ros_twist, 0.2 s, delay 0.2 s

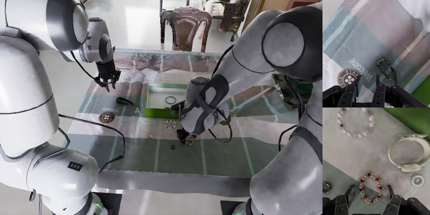R 353 -92 13, 0 0 -100, 56 -83 0, 62. L 561 315 127, 2 -2 -100, 65 -76 2, 30. Camera -214 24 800, 70 2 -72, 6 -100 2

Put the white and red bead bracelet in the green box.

right_twist: {linear: {x: 0.000, y: 0.000, z: 0.000}, angular: {x: 0.00, y: 0.00, z: 0.00}}
right_gripper: {position: 0.062}
left_twist: {linear: {x: -0.011, y: 0.030, z: 0.050}, angular: {x: 0.02, y: 0.01, z: -0.53}}
left_gripper: {position: 0.030}
